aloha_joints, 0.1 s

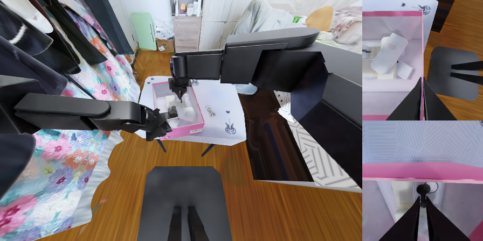R joints -78 3 99 -71 -104 -57 64, 604 30 67, 1 1 -100, 17 -98 0, 12. L joints 71 -48 -106 128 62 6 -40, 387 71 96, 11 -56 -82, -98 -19 0, 3. Torso joints 120. Base. Camera 220 24 472, 49 0 -87, 0 -100 0
[1.235, -0.845, -1.854, 2.238, 1.074, 0.111, -0.703, 0.03, -1.361, 0.050, 1.736, -1.239, -1.814, -1.003, 1.115, 0.12, 0.120, 0.000, 0.000, 0.000]

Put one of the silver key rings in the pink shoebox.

[1.235, -0.845, -1.854, 2.238, 1.074, 0.111, -0.703, 0.00, -1.358, 0.048, 1.736, -1.236, -1.813, -1.000, 1.114, 0.00, 0.120, 0.000, 0.000, 0.000]
